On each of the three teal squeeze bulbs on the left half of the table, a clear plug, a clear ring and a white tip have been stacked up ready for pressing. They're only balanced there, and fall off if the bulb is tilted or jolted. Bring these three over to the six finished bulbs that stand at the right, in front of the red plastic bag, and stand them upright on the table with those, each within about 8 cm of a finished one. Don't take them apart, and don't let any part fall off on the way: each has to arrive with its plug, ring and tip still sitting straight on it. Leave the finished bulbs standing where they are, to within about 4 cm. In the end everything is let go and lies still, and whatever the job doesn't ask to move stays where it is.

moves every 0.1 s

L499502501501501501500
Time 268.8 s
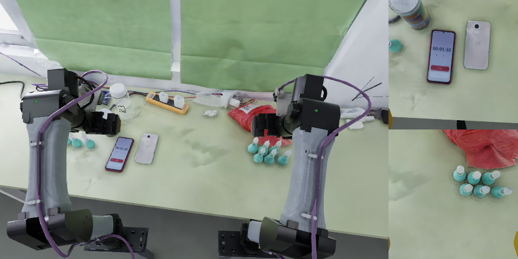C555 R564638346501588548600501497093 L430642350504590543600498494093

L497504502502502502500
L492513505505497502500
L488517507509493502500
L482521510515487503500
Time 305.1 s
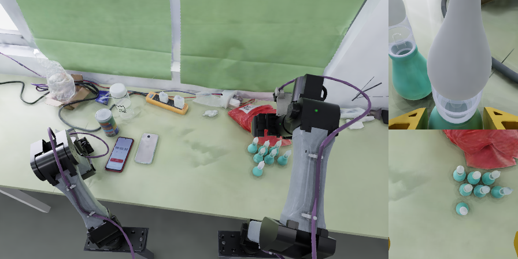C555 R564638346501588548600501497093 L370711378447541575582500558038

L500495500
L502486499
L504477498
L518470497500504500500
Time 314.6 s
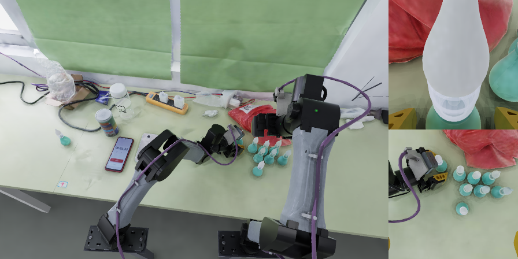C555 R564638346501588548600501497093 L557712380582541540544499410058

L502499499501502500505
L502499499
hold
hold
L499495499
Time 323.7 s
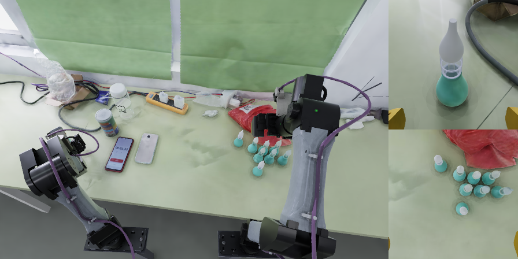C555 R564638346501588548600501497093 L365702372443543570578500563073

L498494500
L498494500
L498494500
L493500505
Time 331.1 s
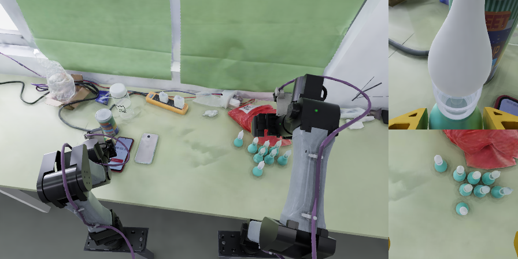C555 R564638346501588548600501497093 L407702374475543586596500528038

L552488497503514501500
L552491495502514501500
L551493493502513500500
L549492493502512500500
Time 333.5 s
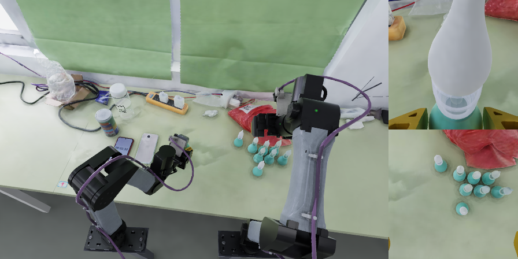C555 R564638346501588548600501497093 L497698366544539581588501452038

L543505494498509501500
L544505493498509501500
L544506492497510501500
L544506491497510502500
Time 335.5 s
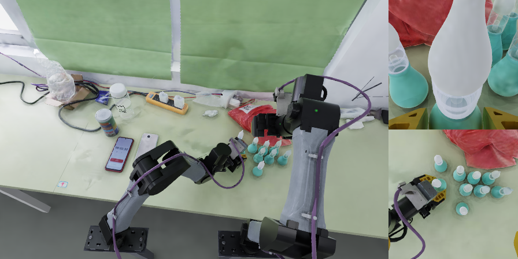C555 R564638346501588548600501497093 L555707364573539556560500420038

L512516488498506503500
L511514488499506502500
L511510488499505501500
L511509488499505501500
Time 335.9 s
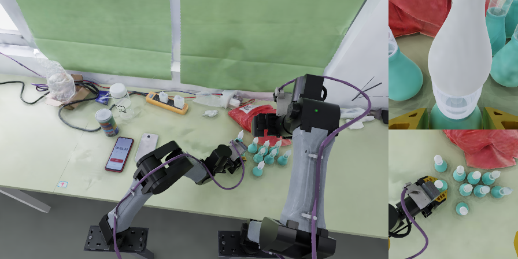C555 R564638346501588548600501497093 L556711364573542554560500420038

L512507489500505500500
L512503489500505499500
L510503489500505500500
L509503488500505500500
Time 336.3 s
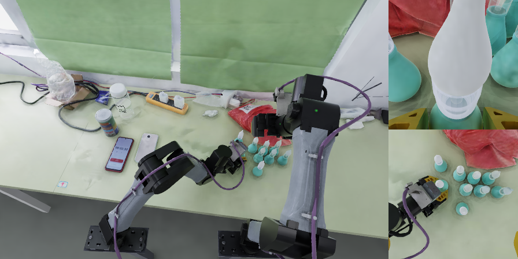C555 R564638346501588548600501497093 L556712364573541555560500420038

L509503488499505500500
L509503488499505500500
L509503488499505501500
L509503488499505501500
L509503488499505500500
L509503488499505501500
L509503488499505501500
L509503488499505501500
L509503488499505500500
L509503488499505501500
L508503489500504501500
L507503491500504501500
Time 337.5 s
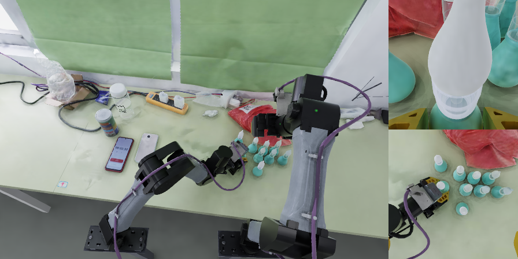C555 R564638346501588548600501497093 L557712363574541553558500419038

L506504492499503501500
L505503493499503501500
L505503493499503501500
L505503493499503501500
L505503493499503501500
L505503493499503501500
L504504493
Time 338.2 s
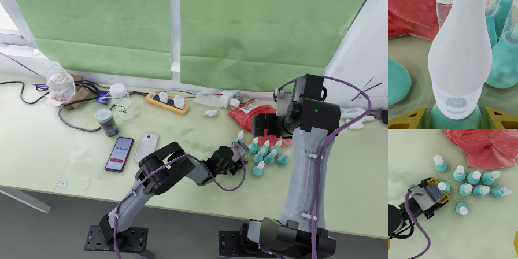C555 R564638346501588548600501497093 L558711362575540552557500418038

L503504494
L501504497
L499503499
L499503499
L499503499
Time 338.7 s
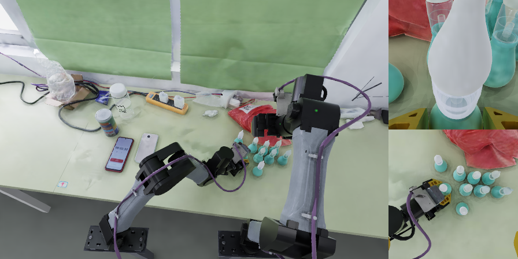C555 R564638346501588548600501497093 L559712361576541551556500417038

L500502499500500501514
L501500500
L500500500500500501518
L500501499499500501511
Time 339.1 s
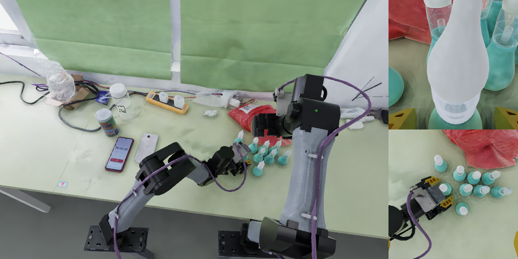C555 R564638346501588548600501497093 L559711361576540551556500417058

L499503499499500501506
L499503499
L499503499
L499503499
L498499498
L497496497
L491484493
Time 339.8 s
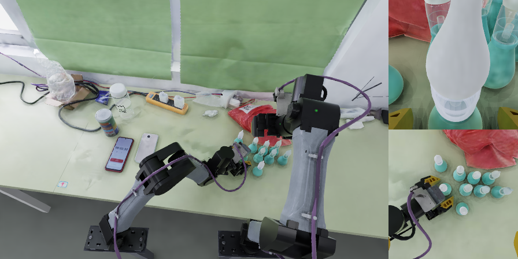C555 R564638346501588548600501497093 L559712361575541551556500417060

L485472489
L475456482
L470439478
L469432477502500497500
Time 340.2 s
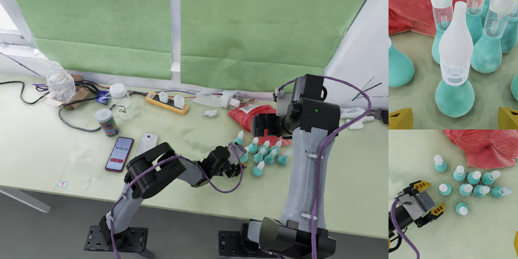C555 R564638346501588548600501497093 L552704356575543551556500417060

L469438477502500497500
L474459481
L479477484
L486491489
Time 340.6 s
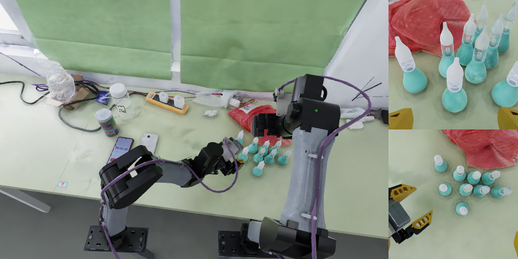C555 R564638346501588548600501497093 L546690353576540551556500417060

L489497491
L491494493
L492491494
L493489495
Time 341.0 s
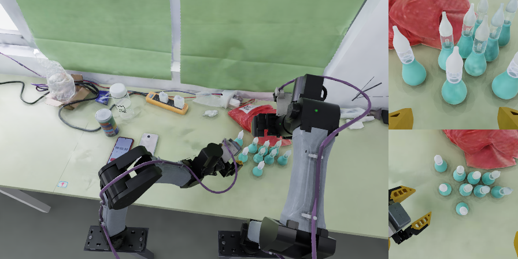C555 R564638346501588548600501497093 L545692352575543551556500417060

L493489495
L493488495
L493488495
L493488495
L493488495
L493488495
L495488497
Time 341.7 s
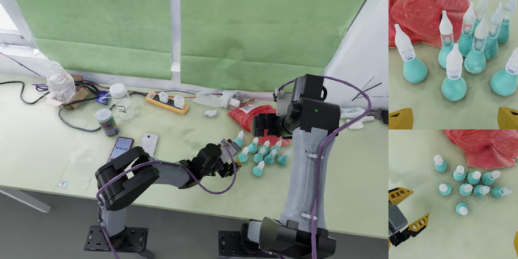C555 R564638346501588548600501497093 L544691351575542551556500417060

L498491499
L499497499
hold
hold
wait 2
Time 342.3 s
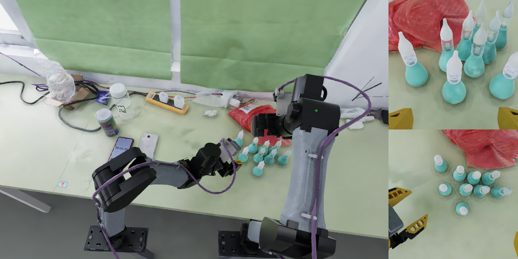C555 R564638346501588548600501497093 L544689351575541551556500417060

hold
hold
hold
hold
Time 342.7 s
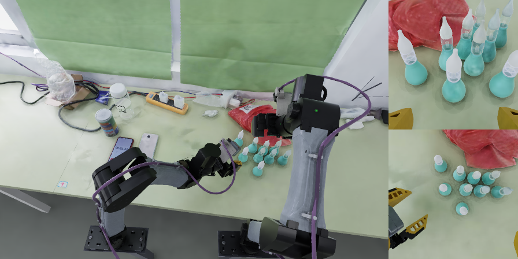C555 R564638346501588548600501497093 L544689351575542551556500417060

hold
hold
hold
hold
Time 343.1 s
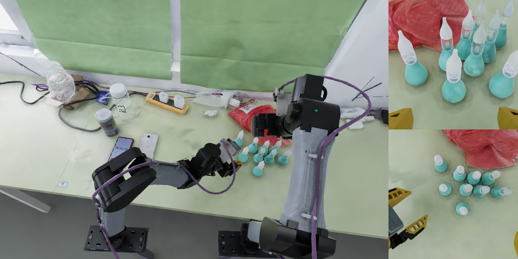C555 R564638346501588548600501497093 L544689351575541551556500417060

hold
hold
hold
hold
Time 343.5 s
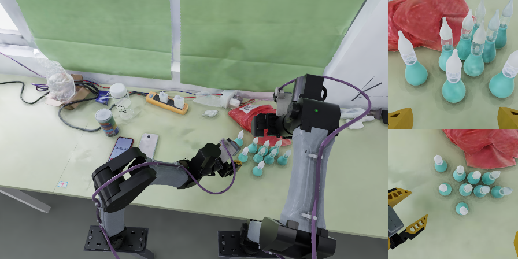C555 R564638346501588548600501497093 L544689351575541551556500417060

done
